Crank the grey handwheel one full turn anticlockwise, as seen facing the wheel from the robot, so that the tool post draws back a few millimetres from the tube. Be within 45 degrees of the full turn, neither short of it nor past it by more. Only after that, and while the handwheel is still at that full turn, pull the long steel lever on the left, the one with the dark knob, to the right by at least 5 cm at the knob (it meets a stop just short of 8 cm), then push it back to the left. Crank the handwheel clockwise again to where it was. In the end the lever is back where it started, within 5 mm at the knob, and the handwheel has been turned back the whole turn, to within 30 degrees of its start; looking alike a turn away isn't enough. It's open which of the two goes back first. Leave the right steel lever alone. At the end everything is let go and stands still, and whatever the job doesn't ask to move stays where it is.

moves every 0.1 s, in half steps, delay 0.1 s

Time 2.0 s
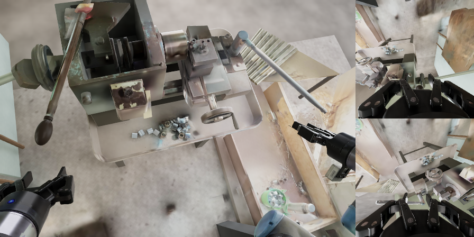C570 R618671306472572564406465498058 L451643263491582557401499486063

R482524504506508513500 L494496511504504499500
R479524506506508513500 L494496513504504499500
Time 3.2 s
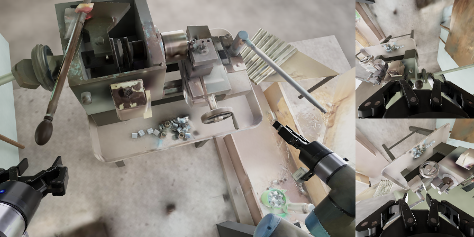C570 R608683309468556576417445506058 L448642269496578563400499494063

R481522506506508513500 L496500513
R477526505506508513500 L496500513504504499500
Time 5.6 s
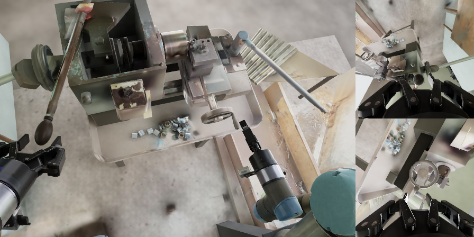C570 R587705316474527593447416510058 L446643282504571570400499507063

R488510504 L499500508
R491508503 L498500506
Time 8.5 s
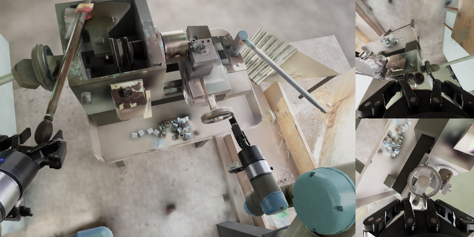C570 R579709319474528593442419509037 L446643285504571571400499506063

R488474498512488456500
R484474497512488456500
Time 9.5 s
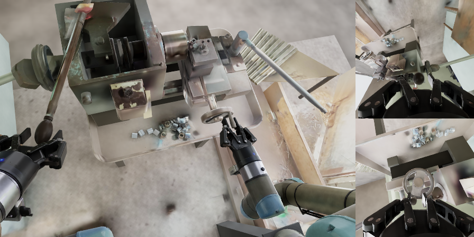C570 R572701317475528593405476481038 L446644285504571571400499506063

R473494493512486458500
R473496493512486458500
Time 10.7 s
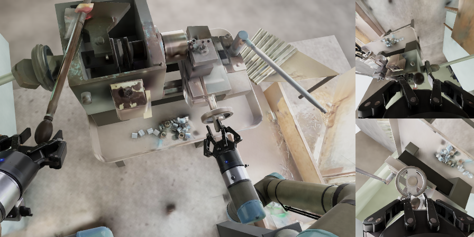C570 R558704314474527593427557463038 L446644285504571571400499506063

R483522494512488456500
R484524497512486458500
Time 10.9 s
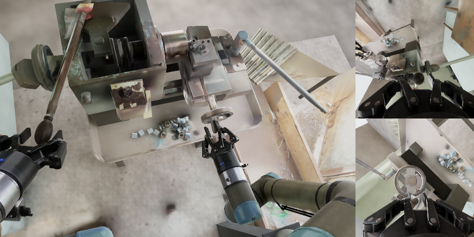C570 R557705313475527593437569463038 L446644285504571571400499506063

R486526498510486457500
R490526499512486458500
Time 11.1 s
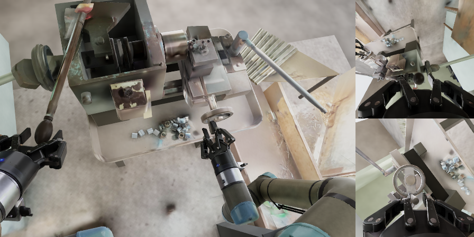C570 R555708313474527593449578463038 L446644285504571571400499506063

R492528497512488456500
R494528498512486458500
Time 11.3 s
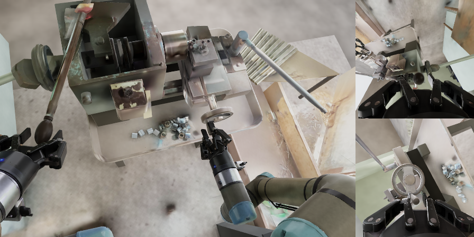C570 R555710313474527593462585464038 L446644285504571571400499506063

R494528498511486455500
R498528499510486457500
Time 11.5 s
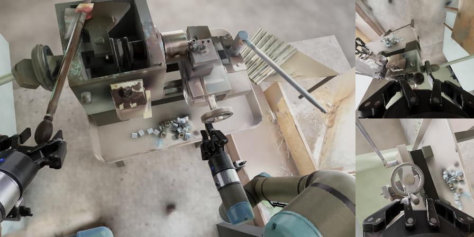C570 R554712312474527593476591466038 L446644285504571571400499506063

R502530501512488456500
R504530501512488458500
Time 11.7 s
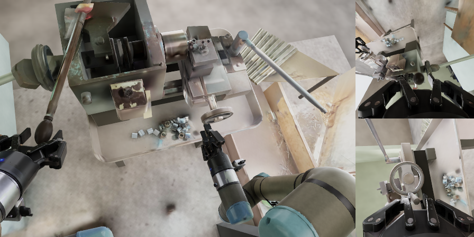C570 R554715312474528593490595469038 L446644285504571571400499506063

R506530502512488456500
R509528503512486458500
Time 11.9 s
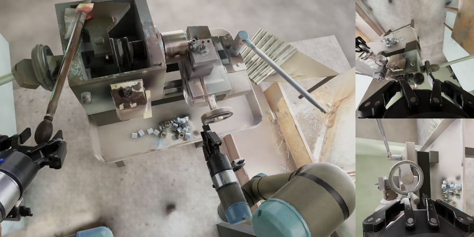C570 R555718313475527593508596474038 L446644285504571571400499506063

R511528504512486456500
R515526505510486457500
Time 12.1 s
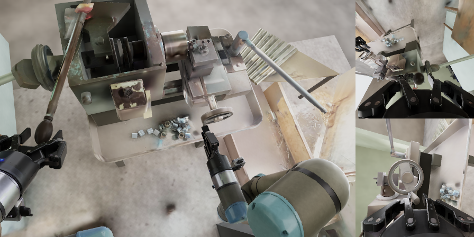C570 R555720313474527593519596477038 L446644285504571571400499506063

R517524506511488455500
R519524506510488457500
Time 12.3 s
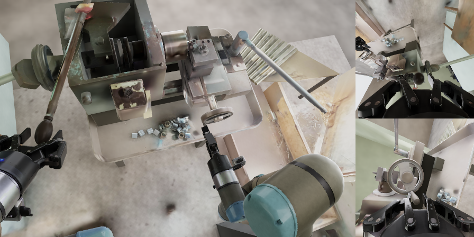C570 R556722313474527593533593482038 L446644285504571571400499506063

R522522505512488456500
R523520506512488458500
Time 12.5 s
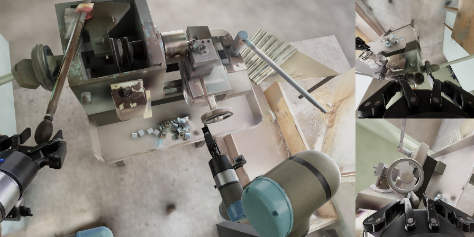C570 R558724314474527593546588487038 L446644285504571571400499506063

R523518506512488456500
R525516506510488457500
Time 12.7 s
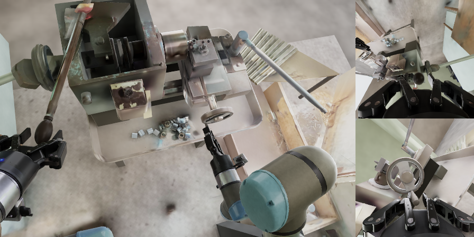C570 R560725314474527593558581493038 L446644285504571571400499506063

R527516507511486455500
R527512507510486457500
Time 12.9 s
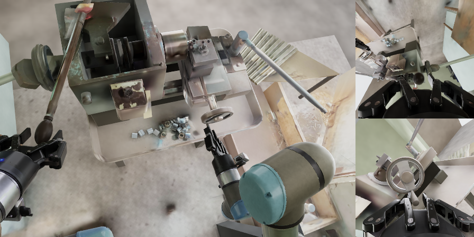C570 R562726315474527593569573498038 L446644285504571571400499506063

R529510507512488456500
R529506507512488458500
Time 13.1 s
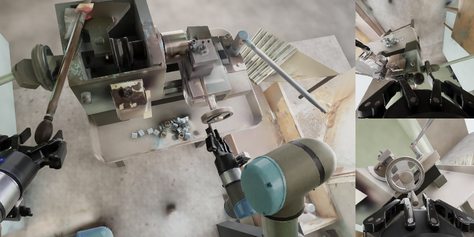C570 R565727316474527593578562504038 L446644285504571571400499506063

R531504508512488456500
R529502507510488457500
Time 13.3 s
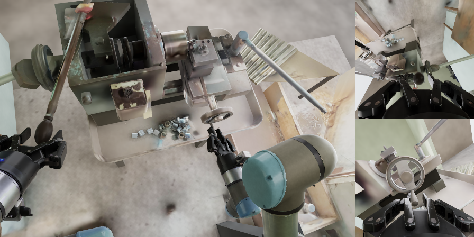C570 R568728317474527593587548511038 L446644285504571571400499506063

R529500507511488455500
R529496507510488457500
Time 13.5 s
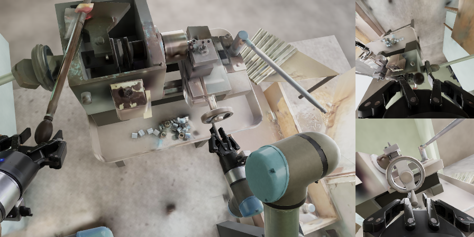C570 R570728317474527593591538515038 L446644285504571571400499506063

R529490507512488456500
R527486507512488458500
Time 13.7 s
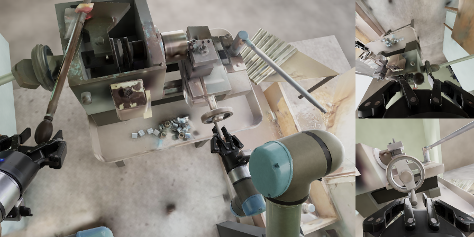C570 R572728318474528592595524519038 L446644285504571571400499506063

R527484507512488458500
R527482507512486458500
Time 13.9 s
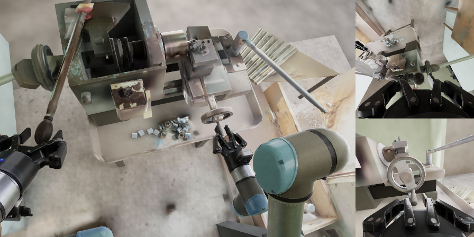C570 R574727318474528592597510524038 L446644285504571571400499506063

R525482506512486456500
R523478508512488456500
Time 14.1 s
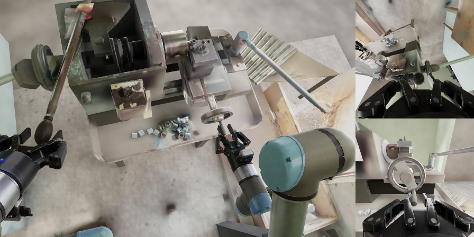C570 R577725319474528592596496528038 L446644285504571571400499506063

R519478506512488458500
R519474506512488458500
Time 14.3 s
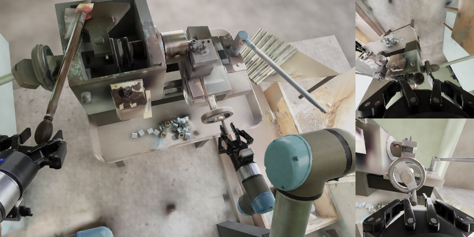C570 R579723320474528592592478532038 L446644285504571571400499506063

R518474504512488458500
R516472503512488456500
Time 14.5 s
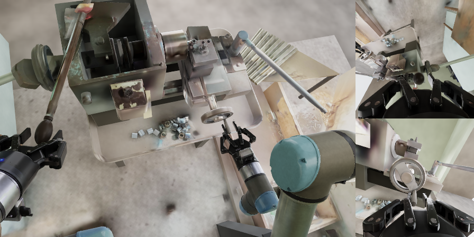C570 R580721320474528592588468535038 L446644285504571571400499506063

R512472502514488456500
R509470503512486456500
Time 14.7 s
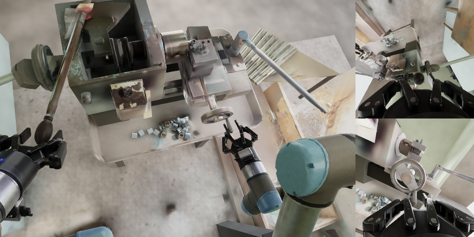C570 R581719320474528592581454536038 L446644285504571571400499506063

R508470503512488458500
R506468502512488458500
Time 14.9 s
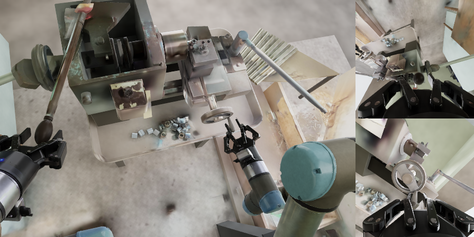C570 R582716320474528592572442538038 L446644285504571571400499506063

R504468499514488458500
R501468498512486456500
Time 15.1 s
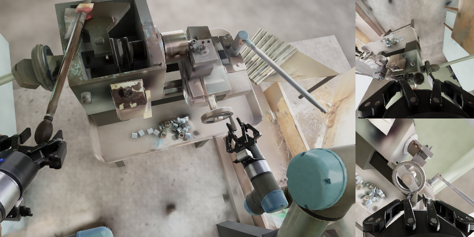C570 R582714321474528593562432538038 L446644285504571571400499506063

R499468497512486456500
R498480499507492473500
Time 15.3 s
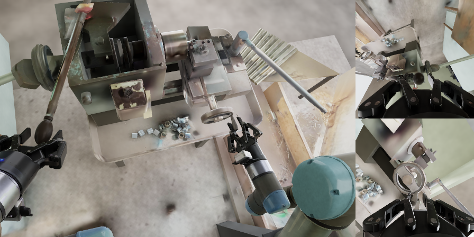C570 R582711320474528592550422538038 L446644285504571571400499506063

R500490500504498489500
hold
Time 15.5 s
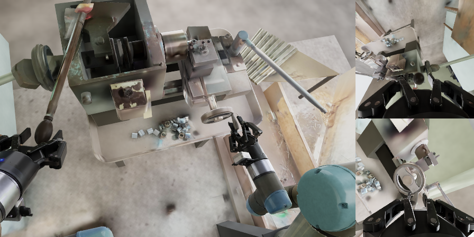C570 R582709320474528592543417537038 L446644285504571571400499506063

hold
hold
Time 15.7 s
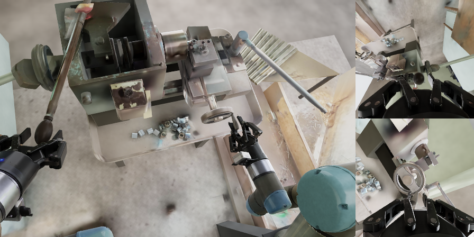C570 R582709320474528592543417537038 L446644285504571571400499506063

hold
R498500499502498494500 L511500499500498500482
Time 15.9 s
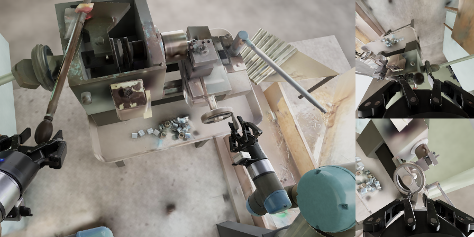C570 R582709320474528592543417537038 L446644285504571571400499506063

R498502499504496487500 L524500497500496500482
R498504499506494483500 L533500496501494498482
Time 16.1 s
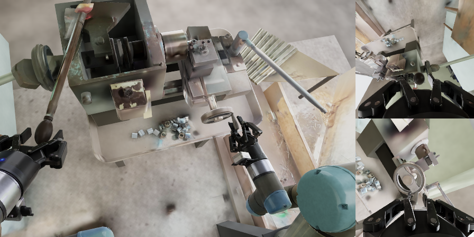C570 R582709320474528593541416537038 L447644285503571571400499506055

R498506499506494483500 L531500495
R498506499502496488500 L520500498500496500500
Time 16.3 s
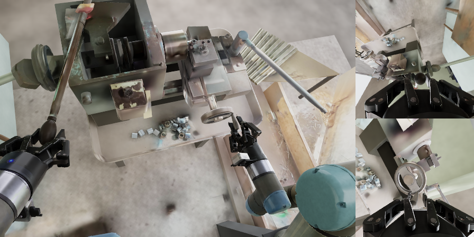C570 R581709320474528593535413536038 L450644285502571571400500504045

R500506500502498488500 L518500497
R498506499502498488500 L520500498500496500500
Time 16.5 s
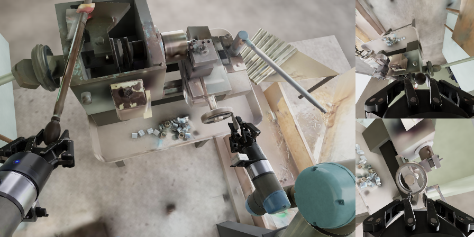C570 R581710320474528593531412535038 L452644285501571571400499503045

R498504499504496489500 L521500499
R498504499503496491500 L519500500500496500500
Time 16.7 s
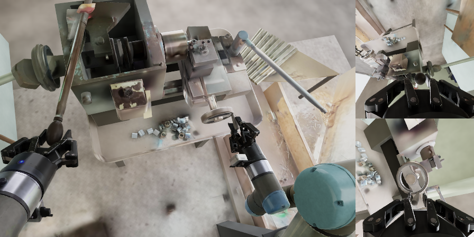C570 R581710320475528593527410534038 L454644285501571571400499502045

R498504499503496491500 L517500499500496500500
R500506500501498490500 L520500498
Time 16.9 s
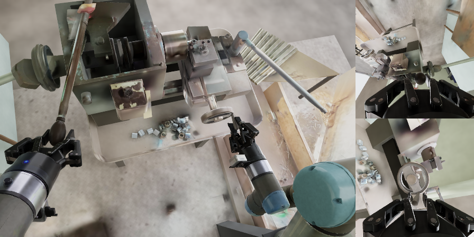C570 R581710320474527593524409534038 L455643285500571571400499500045

R500504500501498492500 L515500499500496500500
R500504500501498492500 L515500499
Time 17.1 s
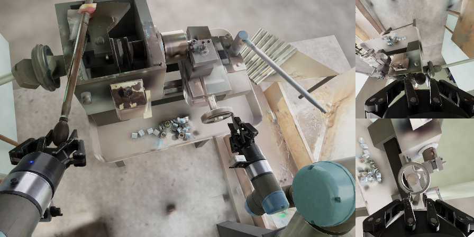C570 R581711320474528593521408533038 L457643285499571571400499499045

R498502499503498492500 L513500498
R498504499502498494500 L513500498
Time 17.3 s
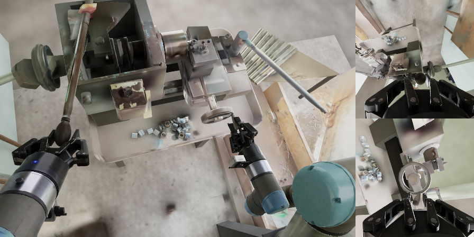C570 R581711320474528593519407533038 L458643285498571571400499498045

R498504499502498494500 L511500499500498500500
L511500499
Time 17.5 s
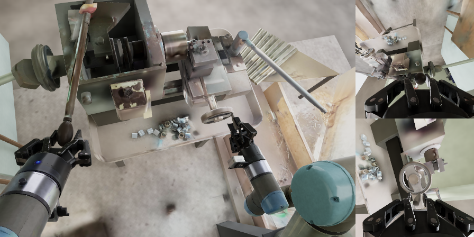C570 R580711320474528593516407532038 L459643285498571571400499498045

R500504500502498494500 L509500499
L507502498501498498500
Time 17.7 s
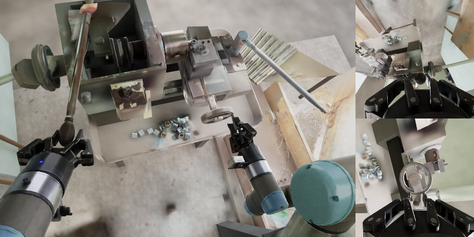C570 R580711320474527593515406532038 L460643285497571571400499497045

L507502498
R500502500499500497500 L506500500
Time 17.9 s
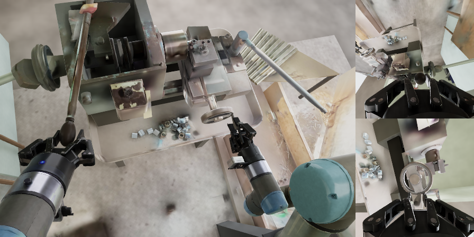C570 R580711320474527593514406531038 L460643285497571571400499497045

R500502500499500496500 L506500500
L506500500
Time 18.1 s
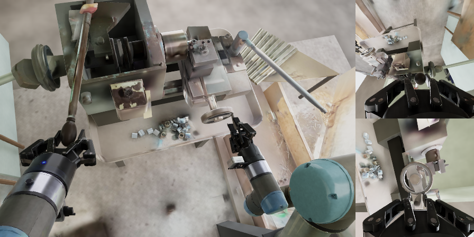C570 R580711320474528593513406532038 L461644285497571571400500496045

R500500500501498496500 L509500499
L509500499500498500500
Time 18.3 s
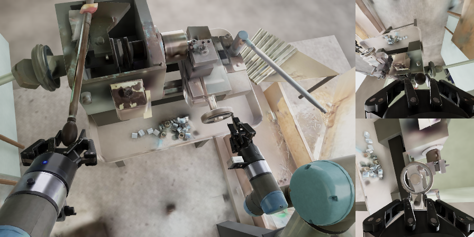C570 R580711320475528593512406532038 L461643285497571571400500496045

R500502500501498496500 L507500498
R501504498 L506500500
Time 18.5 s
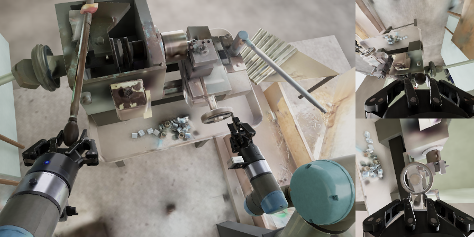C570 R580711320474528593511406531038 L462643285497570571400500496045

R501504498501500496500 L506500500
L506500500
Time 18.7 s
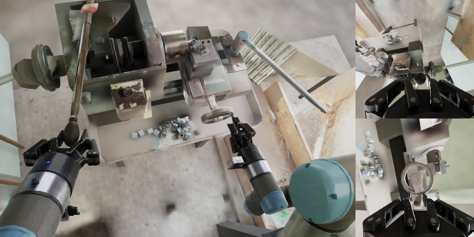C570 R580711320474528593510405531038 L462643285496571571400500495045

R500504500501498496500 L507500498500498500500
R500502500 L505500497
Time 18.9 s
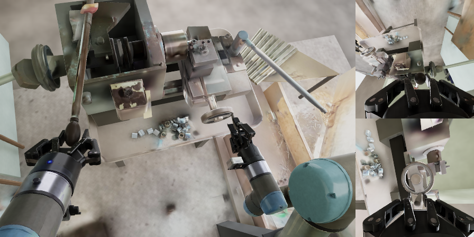C570 R580712320474527593509405530038 L463643285496571571400500495045

L504500499
L501502498
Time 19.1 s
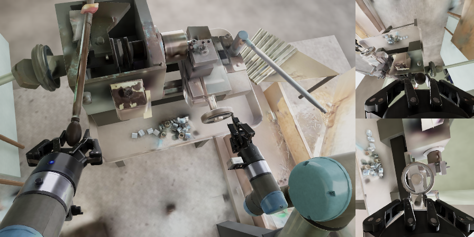C570 R580712320474527593508405530038 L463643285496570571400500494045

hold
hold
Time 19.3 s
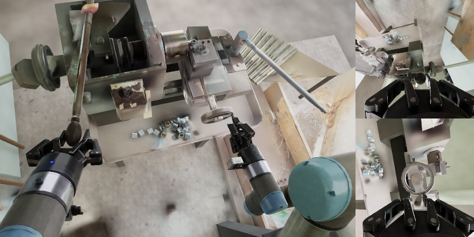C570 R580712320474527593508405530038 L463643285496571571400500494045

hold
hold
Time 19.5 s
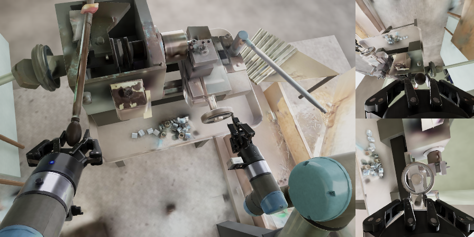C570 R580712320474527593508405530038 L463644285496571571400500494045

R500510500495506515500 L492500499
R500520500490510530500 L484500499500504500500
R498528499488514542500 L475500500
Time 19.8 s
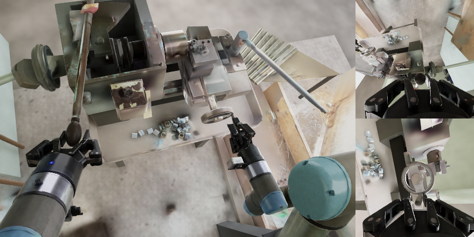C570 R580713320474528593513406532038 L463644285496571571400500495045

R496530499488512542500 L475498500500506500500
R494528498488512544500 L477498501
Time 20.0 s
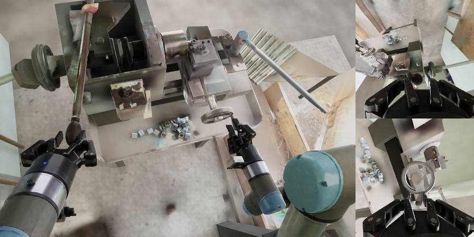C570 R580715320475528593527410534038 L460644285497571571400500496045

R491528497488512544500 L475498500500506500500
R488526498488512544500 L476498503
